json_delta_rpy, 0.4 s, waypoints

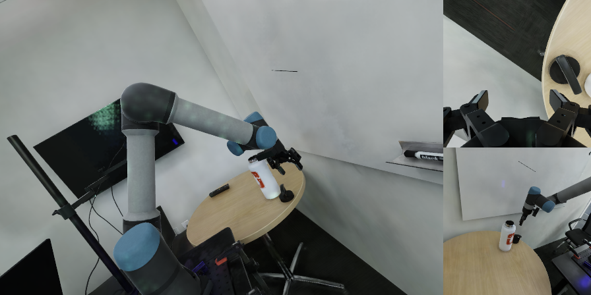R 555 -293 143, 5 -14 -99, 34 93 -12, 85. Camera -299 -545 546, 85 49 -18, 35 -79 -50

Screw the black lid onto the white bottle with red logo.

{"arm": {"position": {"x": 31.7, "y": 92.8, "z": -54.4}, "rotation": {"roll": 8.2, "pitch": 3.1, "yaw": 30.7}}}
